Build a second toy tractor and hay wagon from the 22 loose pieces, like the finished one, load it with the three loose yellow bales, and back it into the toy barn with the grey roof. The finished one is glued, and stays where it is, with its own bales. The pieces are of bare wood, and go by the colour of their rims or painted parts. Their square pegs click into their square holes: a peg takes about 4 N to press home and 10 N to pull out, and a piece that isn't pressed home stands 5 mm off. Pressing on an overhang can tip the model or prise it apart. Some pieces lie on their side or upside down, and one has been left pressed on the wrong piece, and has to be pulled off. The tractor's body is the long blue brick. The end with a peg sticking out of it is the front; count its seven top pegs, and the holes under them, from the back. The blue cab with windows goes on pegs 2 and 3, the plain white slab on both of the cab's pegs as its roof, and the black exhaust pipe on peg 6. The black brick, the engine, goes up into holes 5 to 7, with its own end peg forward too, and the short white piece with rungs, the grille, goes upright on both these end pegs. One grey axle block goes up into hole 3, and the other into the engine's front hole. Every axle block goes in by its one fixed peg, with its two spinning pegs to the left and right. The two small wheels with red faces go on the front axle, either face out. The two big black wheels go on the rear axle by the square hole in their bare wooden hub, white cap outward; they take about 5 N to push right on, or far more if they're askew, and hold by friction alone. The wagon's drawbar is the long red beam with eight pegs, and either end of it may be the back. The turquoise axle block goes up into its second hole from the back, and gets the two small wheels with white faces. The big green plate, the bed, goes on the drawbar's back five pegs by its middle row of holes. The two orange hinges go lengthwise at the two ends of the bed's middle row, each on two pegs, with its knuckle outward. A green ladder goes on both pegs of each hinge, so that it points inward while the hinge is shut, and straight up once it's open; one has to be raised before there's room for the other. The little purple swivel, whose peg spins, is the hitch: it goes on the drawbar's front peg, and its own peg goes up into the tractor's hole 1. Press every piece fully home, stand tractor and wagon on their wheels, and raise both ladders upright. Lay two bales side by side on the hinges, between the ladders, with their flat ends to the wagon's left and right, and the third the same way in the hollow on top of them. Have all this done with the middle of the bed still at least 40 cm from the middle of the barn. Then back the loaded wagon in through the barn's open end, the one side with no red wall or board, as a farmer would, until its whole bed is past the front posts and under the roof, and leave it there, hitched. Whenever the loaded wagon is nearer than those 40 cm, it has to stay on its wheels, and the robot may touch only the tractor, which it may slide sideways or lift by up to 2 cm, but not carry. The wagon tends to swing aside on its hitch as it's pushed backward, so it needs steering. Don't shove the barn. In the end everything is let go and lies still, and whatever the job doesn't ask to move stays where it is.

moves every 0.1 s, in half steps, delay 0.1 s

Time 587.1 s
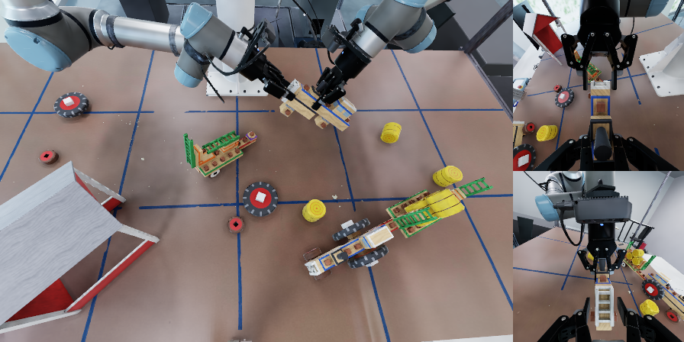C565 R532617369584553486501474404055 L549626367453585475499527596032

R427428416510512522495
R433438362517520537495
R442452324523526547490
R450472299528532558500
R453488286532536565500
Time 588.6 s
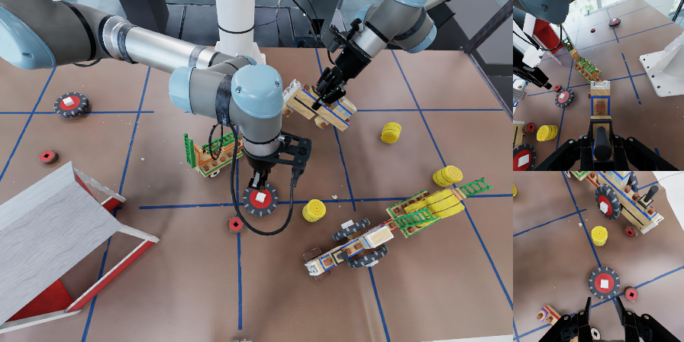C565 R510638306509600496467499406050 L549626367453585475499527596032

R497596488507508515500
R500562493503504508500
R502532496
R503514498
R504506500
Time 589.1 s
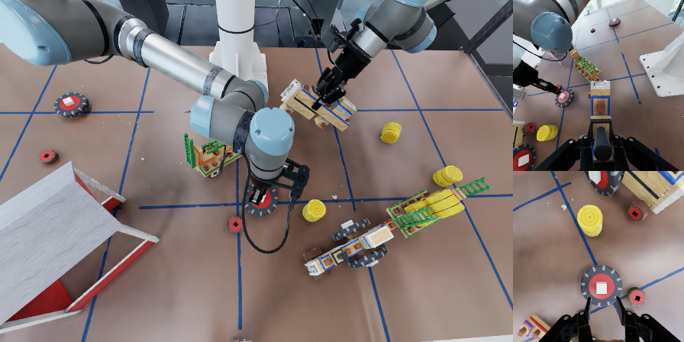C565 R509652304500600500463500407050 L549626367453585475499527596032

R504500500
R504498500
R503498501
hold
hold
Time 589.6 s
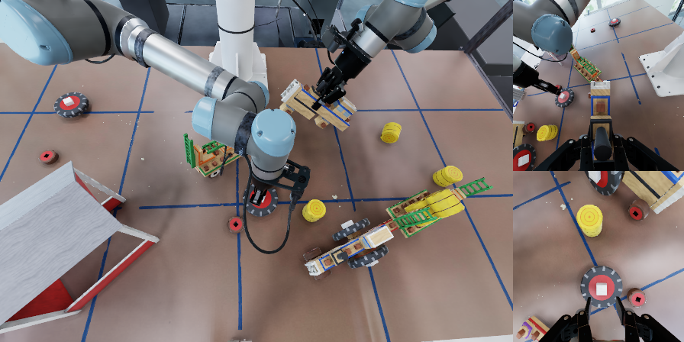C565 R510652304500600500462500407050 L549626367453585475499527596032

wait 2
R501528502500500500487
R501558502499500498487
R499574503499500498487
R501582502
R501566502500500500493
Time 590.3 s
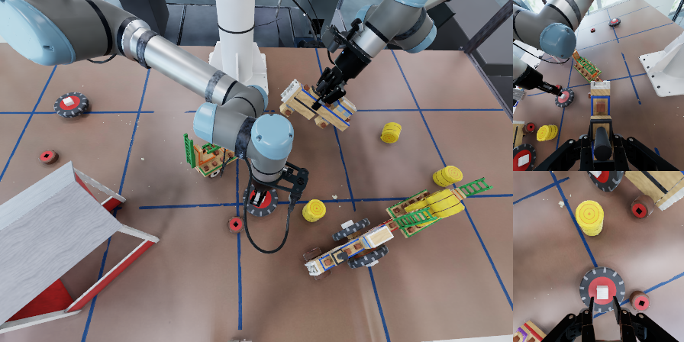C565 R510657304500600499463499407037 L549626367453585475499527596032

R500552500500500500495
R500532500500500500495
R498520501500500500495
R498510501500500500487
R498506501500500500487
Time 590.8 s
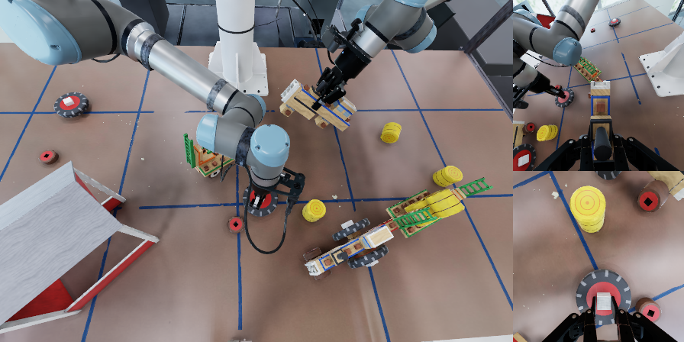C565 R510664305500600499463499407031 L549626367453585475499527596032

R497504499500500500487
R497504499
R497504499501500502492
R497504499501500502492
R497504499501500502492
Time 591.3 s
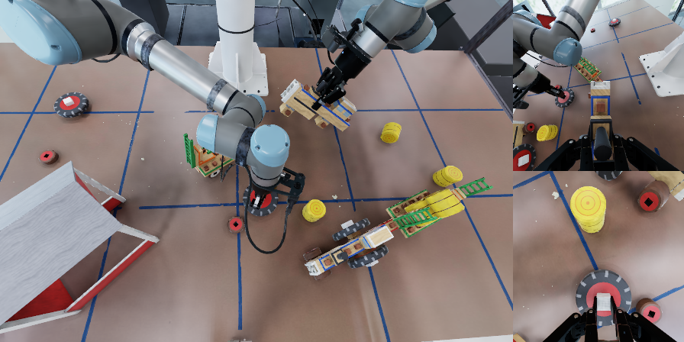C565 R510664305501600499463499407026 L549626367453585475499527596032

R497502499
hold
hold
hold
R497502502
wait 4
R497502502
hold
hold
R499470506 L491496515482524502490
R501436509500498500490 L484494531466548503490
R514398541504488483490 L479492542448572505490
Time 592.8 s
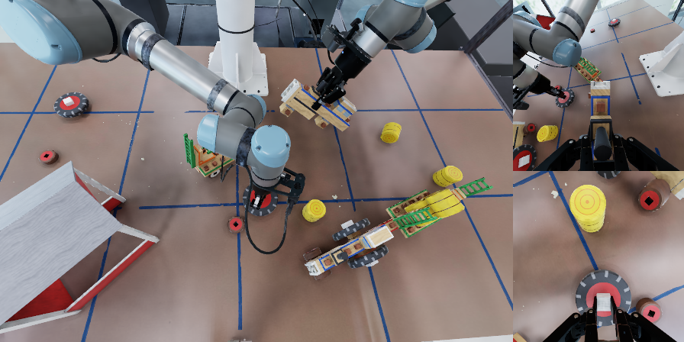C565 R510664305500600500463500407026 L548626367452584475502529596032

R528366570507478470490 L478490547438588507490
R539350601512462452490 L476490548432596508490
R547344629515450438490 L477488550427600509490
R552340645519440426490 L477488553429600508490
R556338654521434418490 L476488556429598508490
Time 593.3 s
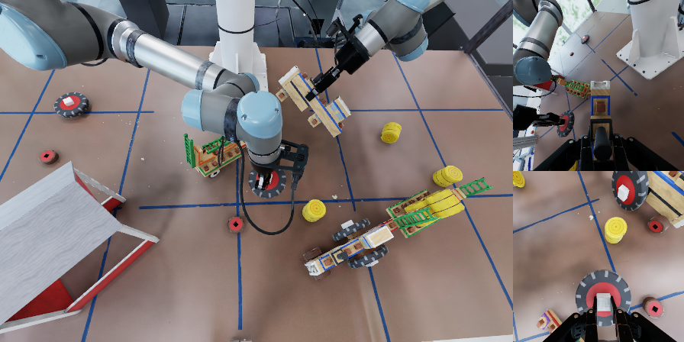C565 R515646317517598506476510403026 L545624374438574475538557573032

R555336657521434418490 L481492545447574506490
R554334658521434418490 L487494532464550504490
R549346651518442429490 L493498519479528501490
R547356643515450438490 L498500511489514502490
R548402619511464455490 L499500506496506500490
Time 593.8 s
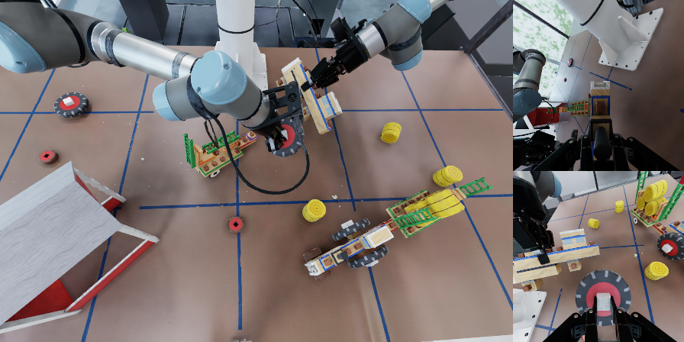C565 R524623340550582527516522404026 L542623380428567480557573539032

R552444600507474470490
R541476571504484481490
R531490544502492489490
R520494523501496494490
R512496511
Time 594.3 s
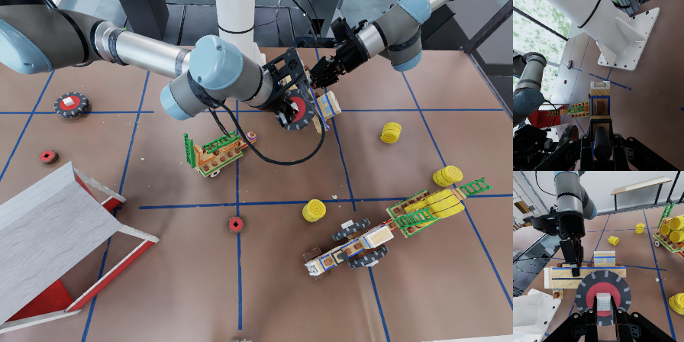C565 R530615353558573537531522408026 L542623380427566481557574536032

R508496505
R506496501
R504496500
R502496499
hold
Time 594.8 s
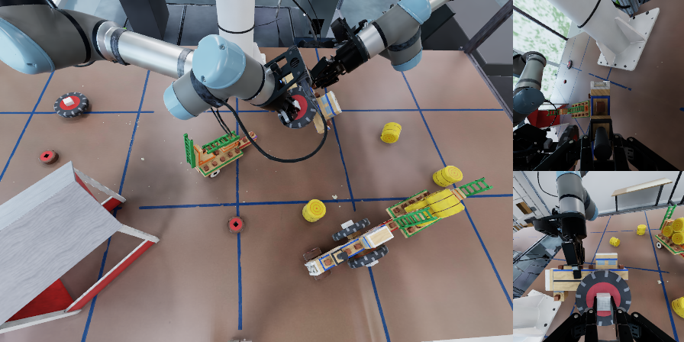C565 R531614355558572538532522408026 L542623380427566481557573537032

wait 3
R507514507
R515528516
R515528516
R514524515
R509514511
R506508506
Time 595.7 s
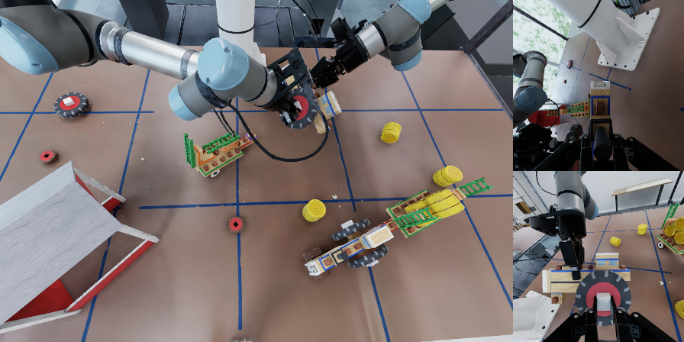C565 R533617356558572538532522408026 L542623380427566481557573537032

R503506505
R502504503
hold
hold
hold
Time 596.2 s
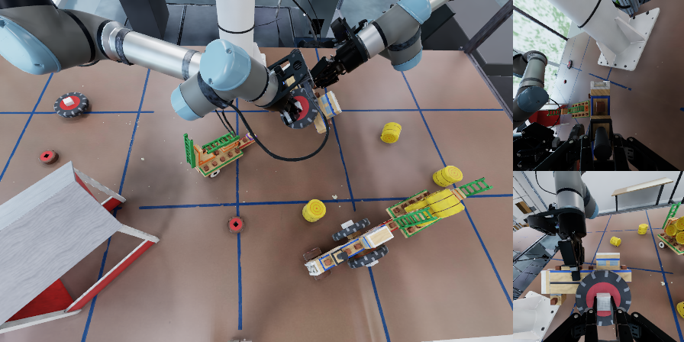C565 R534618357558572538532522408026 L542623380427566481557573537032

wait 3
R500500500
hold
R503500501
R503502501
hold
R503504501
R503504501
R504504502
R504502502
R504502502
R502504503
R504504502
R504506502
R504506502
R505506504
R505506504
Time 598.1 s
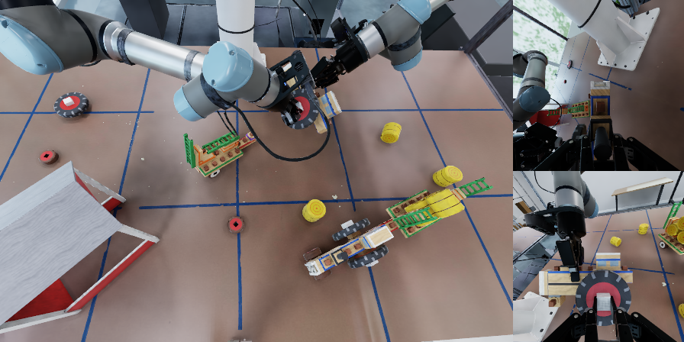C565 R534618357558572538532522408026 L542623380427566481557573537032

R505508504
R505506504
R505508504
R505506504
R505506504
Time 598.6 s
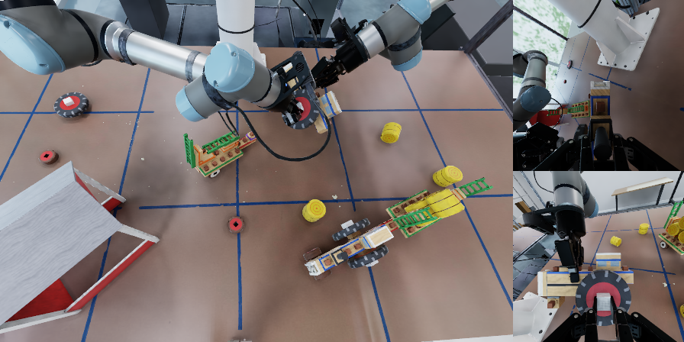C565 R535619358558572538532522408026 L542623380427566481557573537032

R504506502
R504506502
R504506502
R504506502
R504506502
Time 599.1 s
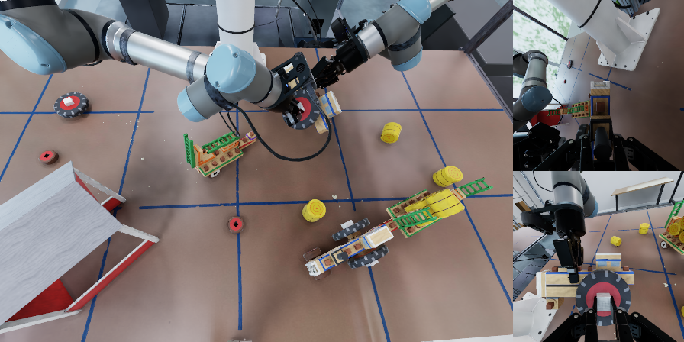C565 R536620358558572538532522408026 L542623380427566481557573537032

R505506504
R502506503
R502504503
R502504503
R502504503
R502502503
R502502503
R500502504
hold
R499502503502500499523
R499502503502500499523
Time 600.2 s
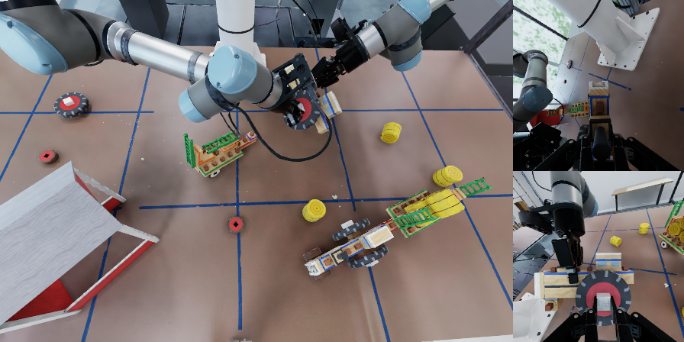C565 R536621358558572538532522408026 L542623380428566481557573537032

R499502503500500500523
R499502503500500500523
R500502500500500500514
hold
hold
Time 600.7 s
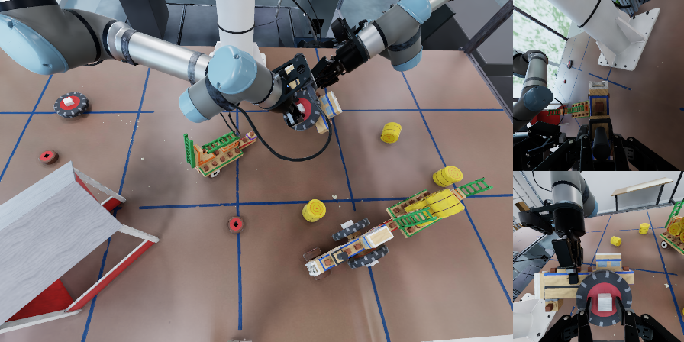C565 R536621359559572538532522408049 L542623380427566481557573537032

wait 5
R476480482
R453460464498498501500
R424480418485484510526
R402508377470468517526
R392548346453448527526
R387580328439434534526
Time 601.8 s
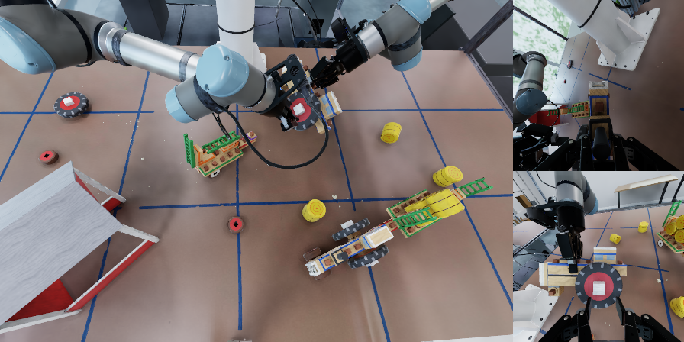C565 R531619353556574538535520409049 L542623380427566481557573537032

R389594319429422541511
R388604318422414545500
R388606318420408549500
R387604316416404551500
R387604313419406552500
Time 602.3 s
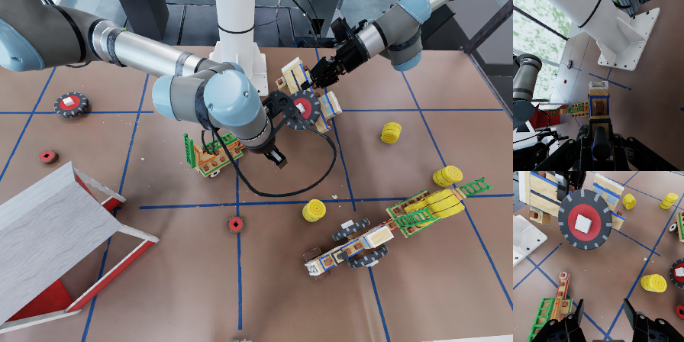C565 R513634324525595520568498427075 L542623380427566481557573537033

R388604310419408552500
R396602322429418545500
R404600331438430540500
R427596364455448529500
R444596394468464521500
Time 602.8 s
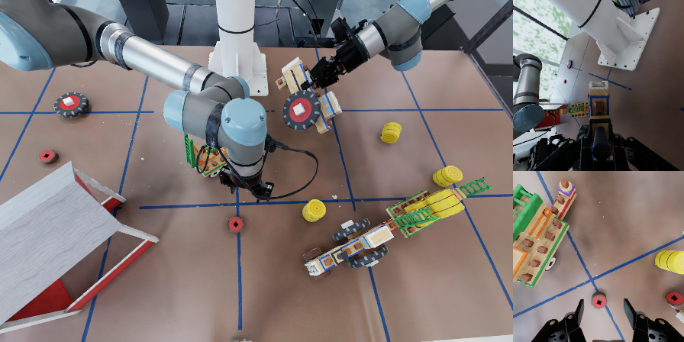C565 R497650297499599486594496466075 L542623380427566481557573537033

R463574431481480512500
R479548459490488506500
R493524478494494502500
R498510489
R501502494
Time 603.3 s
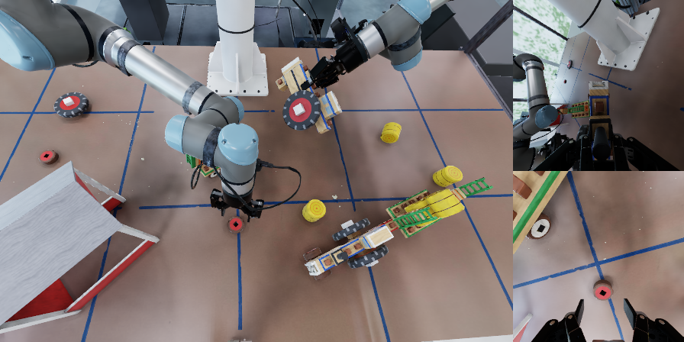C565 R491661286494597476597500477075 L542623380427566481557573537033

hold
hold
hold
hold
hold
R498528494500474500487
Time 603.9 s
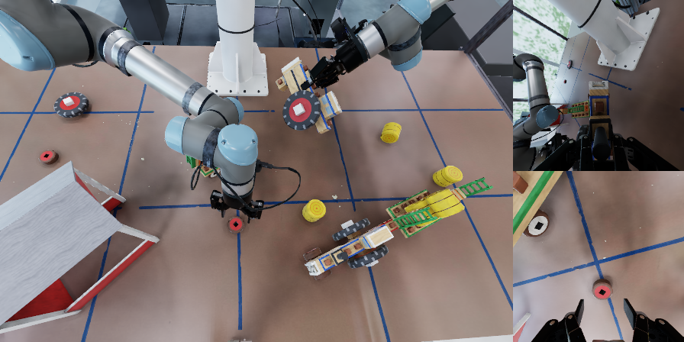C565 R491661286495597475598499478075 L542623380427566481557573537033

R496558486500448500487
R495574482500448500487
R493582481500456500490
R493568485500472500492
R497550488500484500494
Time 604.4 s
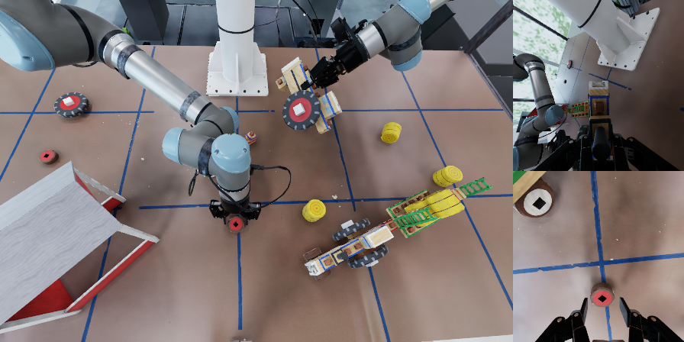C565 R491668284500597474600499497063 L542623380427566481557573537033

R503528493502492499494
R502516496502496499494
R502508499502498499487
R502504499500500500488
R502500499500500500488
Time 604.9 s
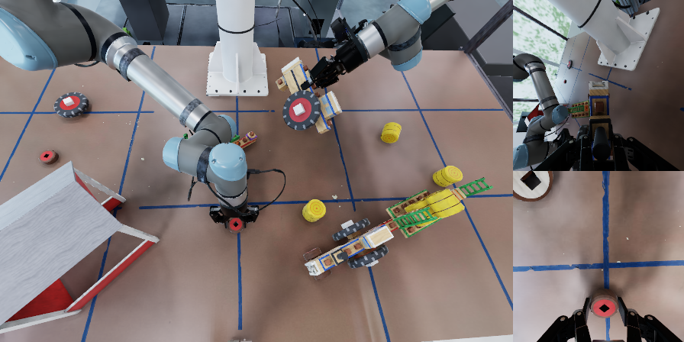C565 R490673283501597474600499502056 L542623380427566481557573537032

R502500499500500500488
R500500500500500500493
R500500500500500500493
R500500500500500500493
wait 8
R503466508500502500490
R504432517502504499490
R515402564512526500490
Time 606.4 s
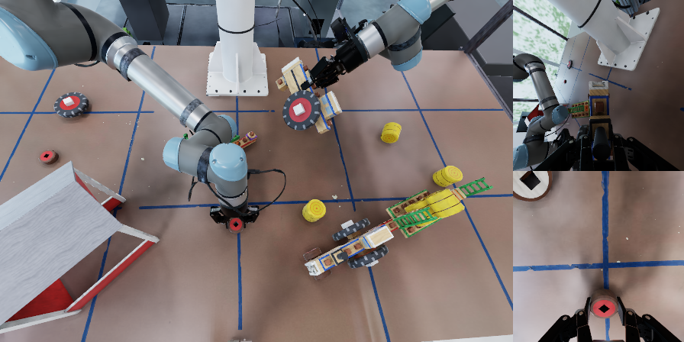C565 R491673283501597475600499502052 L542623380427566481557573537032

R520386606521546503490
R528384648534572504490
R536386682544592505490
R541394702553608504490
R546394708558620505490
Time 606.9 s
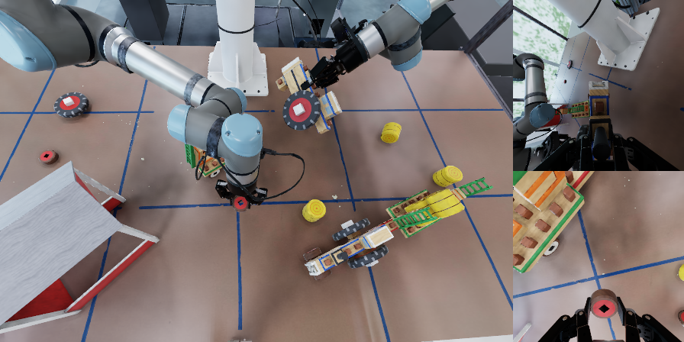C565 R495657299495599487597502476052 L542623380427566481557573537032

R550396708561628506490
R552398707562632508490
R552398704564634507490
R553398701564634507490
R553394701564634507490
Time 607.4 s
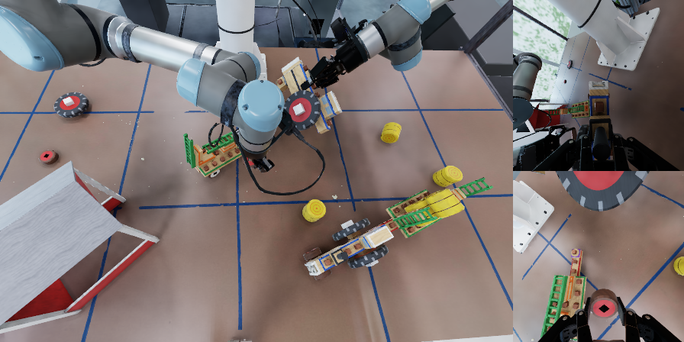C565 R502642330497597522562520424052 L542623380427566481557573537032

R550396703566634507490
R549394706565630508490
R551392710564624507490
R549400702555608505490
R549406695548594505490
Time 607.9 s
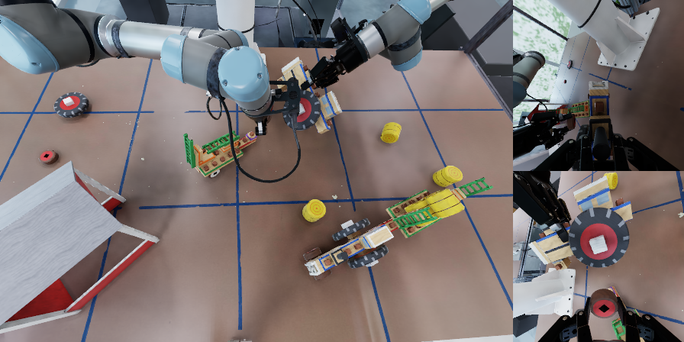C565 R511627360519586547503548412052 L542623380427566481557573537032

R549438668538570504490
R551468643528550503490
R538488597517530501490
R526498559510516501490
R513502532504508500490
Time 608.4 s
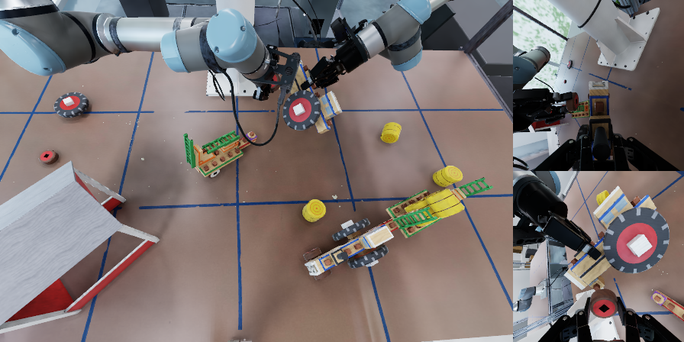C565 R518618383535577553474562426052 L542623380427566481557573537032

R505502516
R503502508
hold
hold
hold
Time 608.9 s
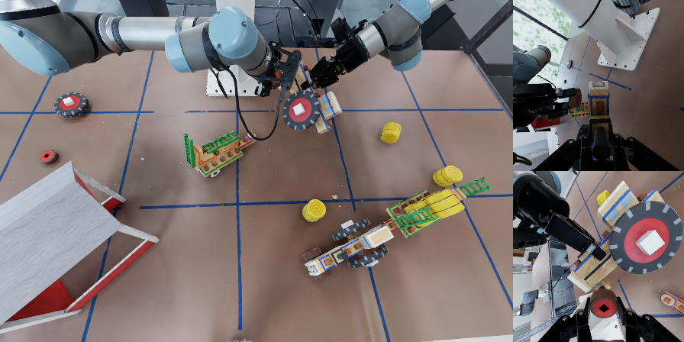C565 R520618386537576553472563428052 L542623380427566481557573537032

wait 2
R507512507500498500490
R517524515502496499490
R517524515
R515520512
R512510507
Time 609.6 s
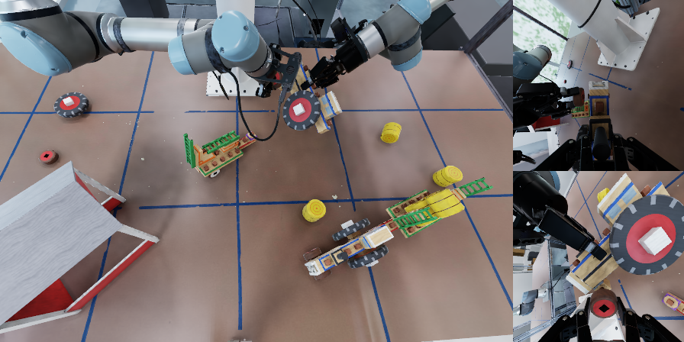C565 R520621387537576554473564428052 L542623380427566481557573537032

R507504503
R506500501
hold
hold
hold
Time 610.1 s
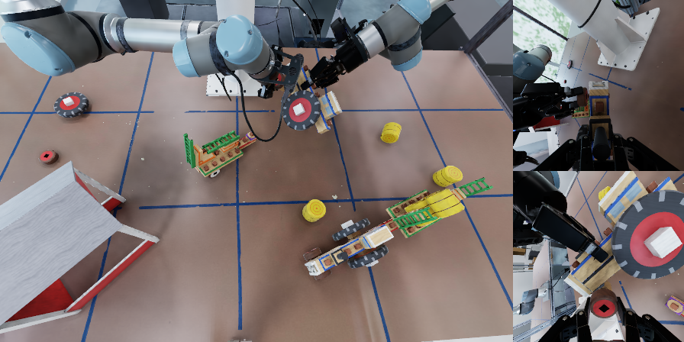C565 R522622388536576554473564428052 L542623380427566481557573537032

hold
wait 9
R497504499
R497504499501502502490
R498504501
hold
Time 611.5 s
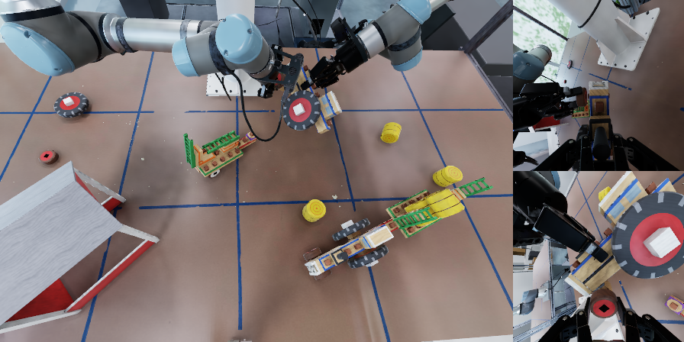C565 R522622388536576554473564428052 L542623380427566481557573537032

R501504502
R502504503
R502504503
R502504503
R503506505
R503506505
R505506504
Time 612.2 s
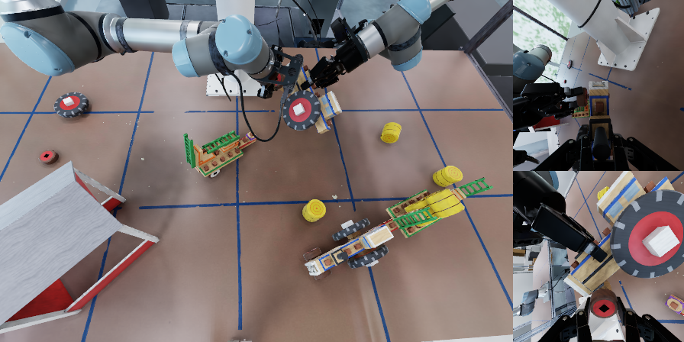C565 R522622388537576554472564429052 L542623380427566481557573537032

R505504504
R505504504
R505502504
R505502504
R505502504
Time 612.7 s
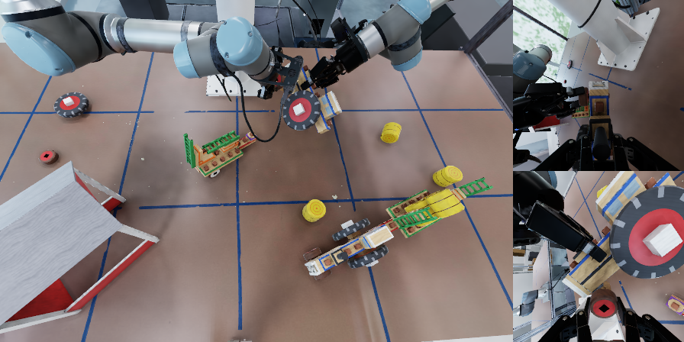C565 R522623388536576554472564429052 L542623380427566481557573537032

R507502503
R508502505
R508502505
R509504506
R508502505
R508502505
R508502505
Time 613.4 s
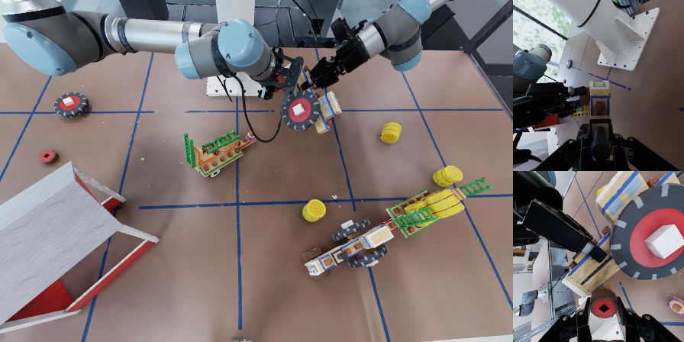C565 R522624389536576554472564429052 L543623380428566481557573537033

R509504506
R509504506
R509504506
R509504506 L497496499
R509504506 L497496499
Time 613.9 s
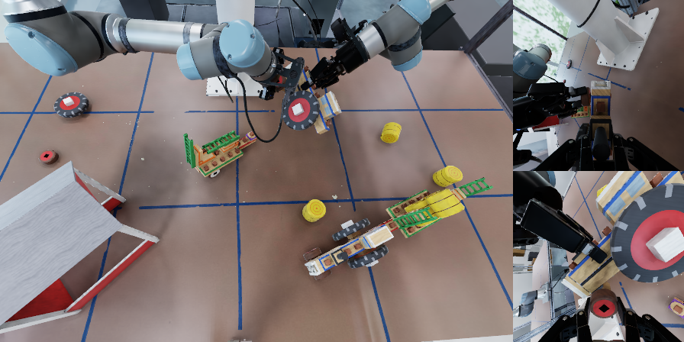C565 R523625389536576554472564429052 L543623380428567481558573537033

R500500500 L497496499
R500500500 L497496499
L497496499
L497496499
L497496499
L497496499
L497496499
R496496498 L497496499
R492492495 L497496499
R494490499497504495490 L497496499
R495488503494508490490 L497496499
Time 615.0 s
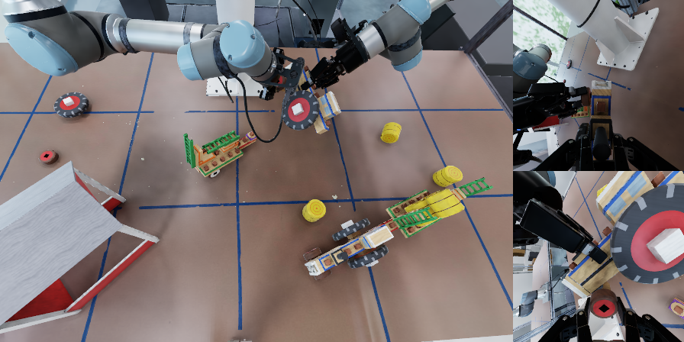C565 R523624389537576554472564429052 L543623380428566481557573537033

R498490504495508492490
R500492504495508492490
R502496506497504495490
R502498503
hold
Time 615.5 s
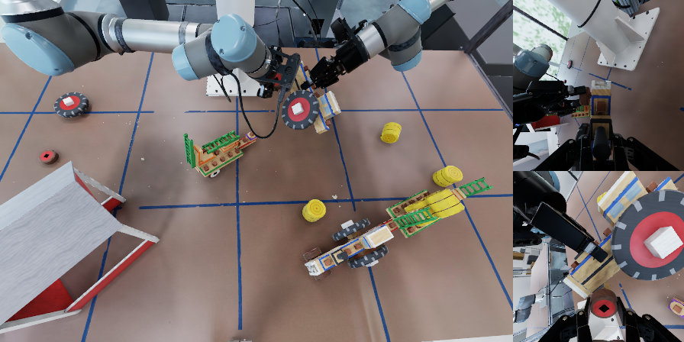C565 R522623389541576551472563428052 L542623380427566481557573537033

hold
hold
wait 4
R501500502502500503490
R501502502502500506490
R502502503503500508490
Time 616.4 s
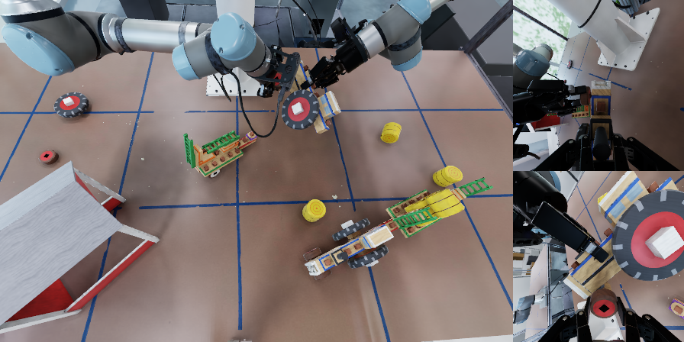C565 R523623390541576550472563428052 L542623380427566481557573537033

R505502504502500506490
R505504504
R505504504
R505506504
R507506503
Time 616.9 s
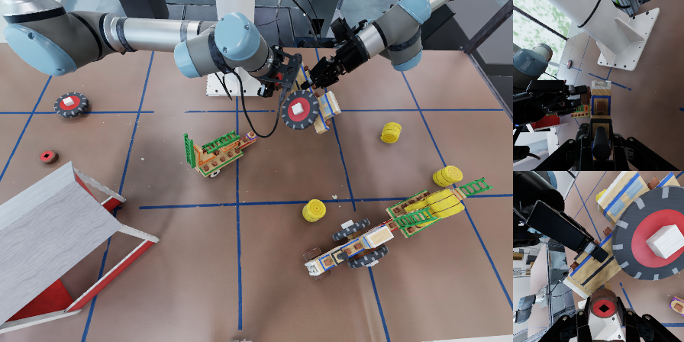C565 R523624390539576551470563428052 L542623380428566481557573537033

R507506503
R508506505
R500500500
R500500500 L497496499
L497496499
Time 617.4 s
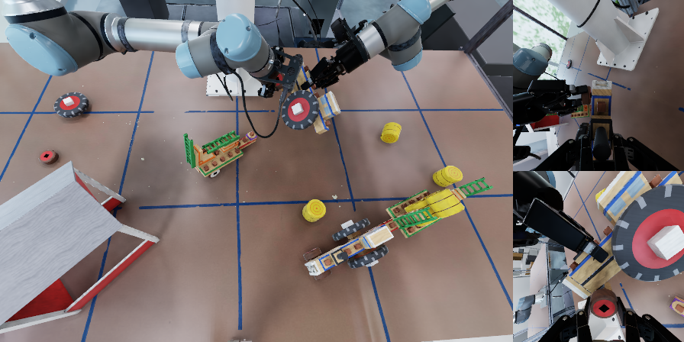C565 R523624390539577551470563428052 L543623380428567481558573537033

L497496499
R495494496 L497496499
R490488495 L497496499
R488488496499504498490 L497496499
R489490498501506497490 L497496499
R491494497501506497490
R495496496
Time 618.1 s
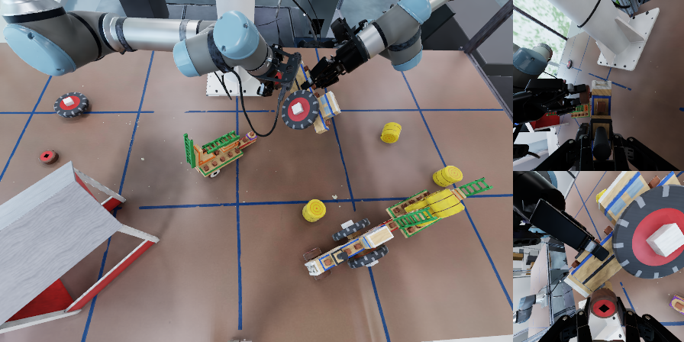C565 R522623390540576551470563429052 L543623380428566481557573537033

R498498497
R498498497
R500498496
R500500496
hold
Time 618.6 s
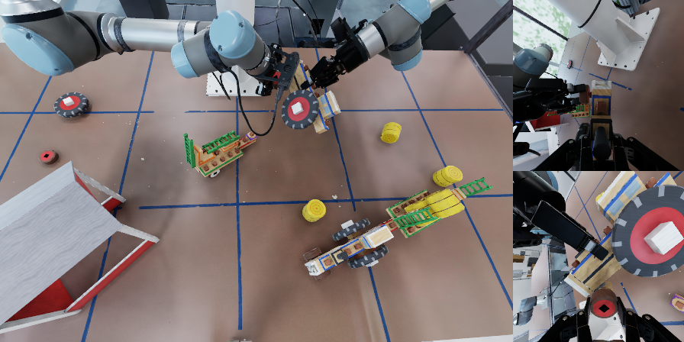C565 R522623390541576551469564430052 L542623380427566481557573537033

hold
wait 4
R501500502499500503490
hold
hold
R503498505
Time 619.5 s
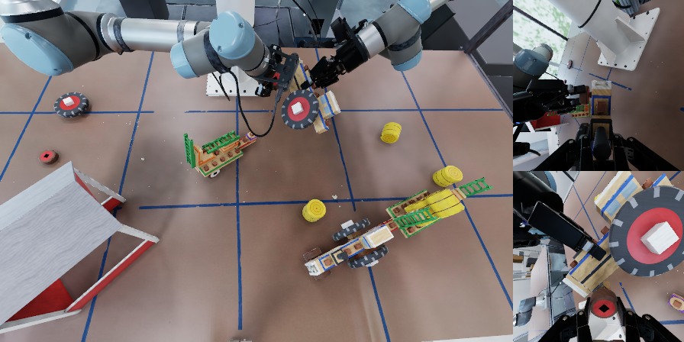C565 R522623390541576550468563429052 L542623380427566481557573537033

R506496506
R506498506
R505500504
R502502503
R501502502
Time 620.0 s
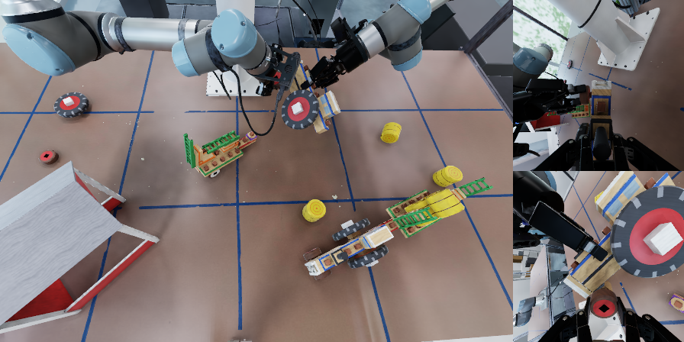C565 R522623390540577550468563429052 L542623380427566481557573537033

R501504502
R503504501
R503504501
R503506501
R503504501
R504506502
R504506502
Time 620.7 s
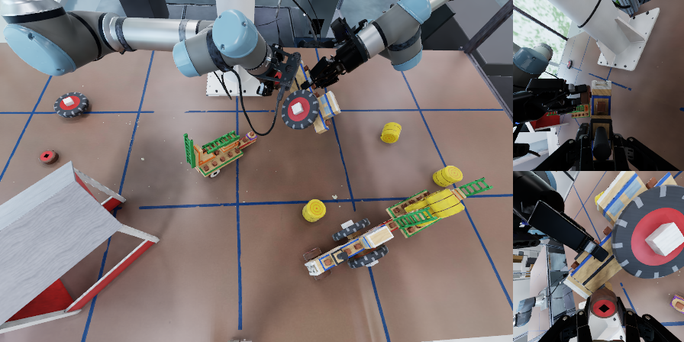C565 R523623390541576550469563429052 L542623380428566481557573537033

R504508502
R505508504
R500500500
R500500500 L497496499
L497496499
